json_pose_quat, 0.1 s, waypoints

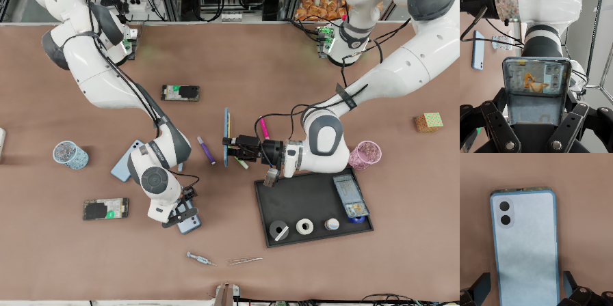R 690 -174 20, 1 0 -100, 45 -89 1, 85. L 559 1 283, -15 -99 -2, 1 -2 100, 78. Camera 861 30 1063, -34 -1 -94, -1 100 -1
{"right": {"position": [0.690, -0.174, 0.020], "rotation": [0.003, 0.973, 0.233, 0.002], "gripper": 0.085}, "left": {"position": [0.559, 0.001, 0.283], "rotation": [0.697, 0.713, -0.048, -0.056], "gripper": 0.078}}

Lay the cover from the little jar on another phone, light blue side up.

{"right": {"rotation": [-0.001, 0.971, 0.241, 0.001]}, "left": {"position": [0.569, 0.002, 0.290], "rotation": [0.704, 0.707, -0.045, -0.046], "gripper": 0.051}}
